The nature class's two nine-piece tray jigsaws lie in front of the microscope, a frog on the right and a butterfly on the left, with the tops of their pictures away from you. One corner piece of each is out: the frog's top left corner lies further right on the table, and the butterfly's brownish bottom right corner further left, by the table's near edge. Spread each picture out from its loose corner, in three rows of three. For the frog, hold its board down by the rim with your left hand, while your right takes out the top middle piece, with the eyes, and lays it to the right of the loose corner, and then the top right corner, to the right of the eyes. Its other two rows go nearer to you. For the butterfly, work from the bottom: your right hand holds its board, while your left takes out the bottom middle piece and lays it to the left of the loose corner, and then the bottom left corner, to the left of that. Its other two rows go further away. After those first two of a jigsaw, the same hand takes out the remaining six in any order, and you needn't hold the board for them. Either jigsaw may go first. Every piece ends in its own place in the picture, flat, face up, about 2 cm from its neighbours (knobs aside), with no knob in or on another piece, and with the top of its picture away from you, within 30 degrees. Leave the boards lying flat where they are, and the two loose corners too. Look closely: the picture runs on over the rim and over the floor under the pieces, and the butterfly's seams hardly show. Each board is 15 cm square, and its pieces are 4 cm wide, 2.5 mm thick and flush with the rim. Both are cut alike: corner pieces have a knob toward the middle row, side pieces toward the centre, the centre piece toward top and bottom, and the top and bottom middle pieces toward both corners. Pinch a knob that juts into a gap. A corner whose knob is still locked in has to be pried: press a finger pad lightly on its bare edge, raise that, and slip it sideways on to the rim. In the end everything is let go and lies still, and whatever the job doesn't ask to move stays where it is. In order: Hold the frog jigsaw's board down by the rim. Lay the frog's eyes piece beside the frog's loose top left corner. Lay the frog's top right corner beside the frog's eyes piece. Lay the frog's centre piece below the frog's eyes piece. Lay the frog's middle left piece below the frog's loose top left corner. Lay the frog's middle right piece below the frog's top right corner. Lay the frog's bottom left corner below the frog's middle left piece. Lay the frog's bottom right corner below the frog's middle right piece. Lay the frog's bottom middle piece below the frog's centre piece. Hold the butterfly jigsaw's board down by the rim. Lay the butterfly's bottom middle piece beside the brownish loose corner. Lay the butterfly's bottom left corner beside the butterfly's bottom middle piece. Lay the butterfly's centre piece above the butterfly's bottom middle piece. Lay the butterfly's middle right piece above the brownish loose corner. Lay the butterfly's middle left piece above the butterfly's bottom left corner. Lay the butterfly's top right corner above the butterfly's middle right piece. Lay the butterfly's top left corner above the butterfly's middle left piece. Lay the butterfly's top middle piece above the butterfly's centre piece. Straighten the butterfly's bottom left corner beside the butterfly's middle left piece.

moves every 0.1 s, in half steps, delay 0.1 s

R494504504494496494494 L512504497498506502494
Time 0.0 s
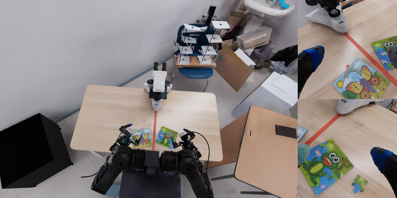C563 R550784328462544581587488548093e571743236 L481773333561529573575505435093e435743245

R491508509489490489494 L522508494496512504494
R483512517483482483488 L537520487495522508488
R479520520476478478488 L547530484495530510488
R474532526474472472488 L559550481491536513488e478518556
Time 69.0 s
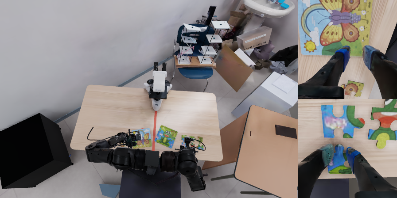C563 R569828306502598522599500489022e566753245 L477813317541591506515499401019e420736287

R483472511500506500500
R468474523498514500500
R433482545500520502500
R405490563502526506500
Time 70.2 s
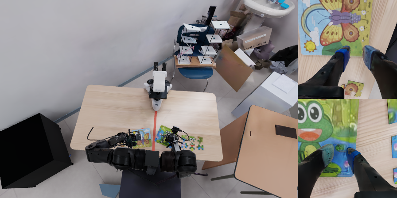C563 R545826325510598519592498461021e549763262 L477813317541591506515499401019e420736287

R482504497
R484504497
R484502497
R484502497
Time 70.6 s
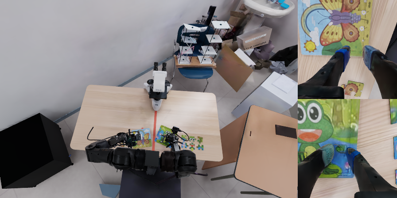C563 R545827325510598520592498461021e548764263 L477813317541591506515499401019e420736287

R484502497
R490500499
R494500498
hold
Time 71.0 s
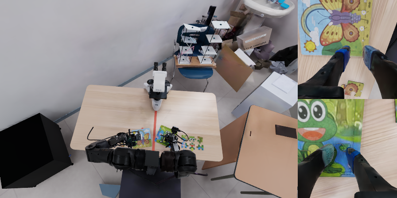C563 R543827325509598520592500460021e547764263 L477813317541591506515499401019e420736287

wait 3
R500504498
R500508496
R500510496
R500510494
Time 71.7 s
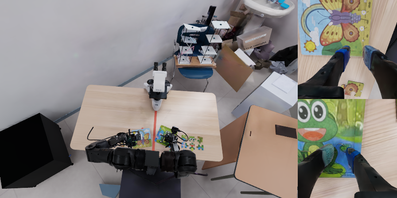C563 R543827325509598520592500460021e547764263 L477813317541591506515499401019e420736287

R500506496
R500504498
hold
hold
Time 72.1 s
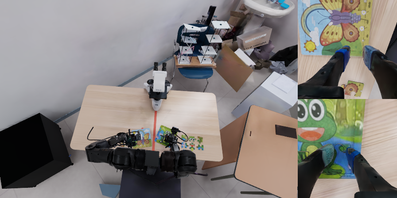C563 R543828325509598519592500460021e546764263 L477813317541591506515499401019e420736287

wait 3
R500504498
R500504498500502500494
R500504498500502500494
R502502496498500498489
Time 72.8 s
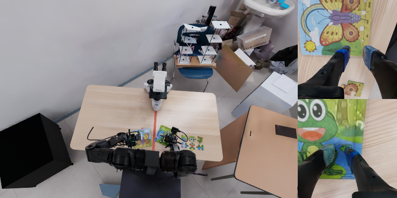C563 R543828325508598520592501460018e546764263 L477813317541591506515499401019e420736287

R504502496498500498491
R504502496498500498493
R504502496498500498495
R504502496498500498495
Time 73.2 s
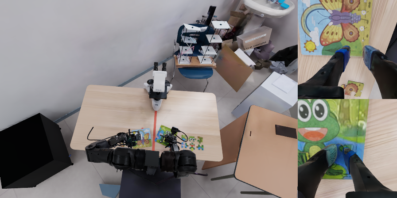C563 R542828326508597521592501460012e546764263 L477813317541591506515499401019e420736287

R502494504502500500504
R499484512506500502500
R499480510
R501478508
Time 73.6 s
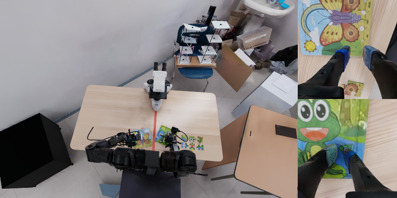C563 R542827326507597522592502460012e546764262 L477813317541591506515499401019e420736287

R520482496502498498500
R537482489502494498500
R568486477502490496500
R588488471502488496500
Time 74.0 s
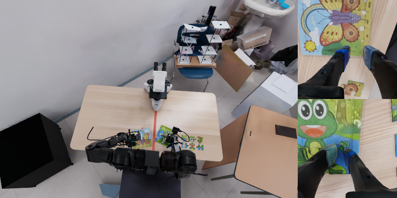C563 R545824324506597522592503462012e549763260 L477813317541591506515499401019e420736287

R606490464500486496500
R615490461500484494500
R625492456502484494500
R627494454502482494500
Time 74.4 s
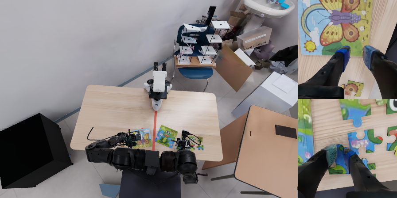C563 R564824316503598521596503471012e560759253 L477813317541591506515499401019e420736287

R627496454500482494500
R623498454500484494500
R609498462500486494500
R595500463498486494500
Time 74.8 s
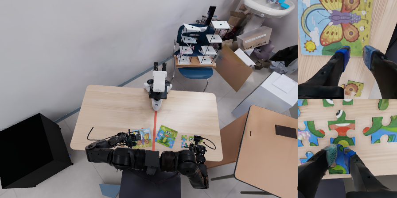C563 R586824307502598521598502482012e571752248 L477813317541591506515499401019e420736287

R574502476500488496500
R559506483502492498500
R534506495
R518506505
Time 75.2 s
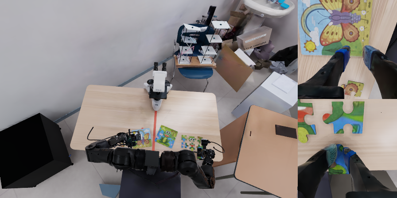C563 R598827300502598520599501488012e576748248 L477813317541591506515499401019e420736287

R509500515
R505498514
R505496512
R505494512
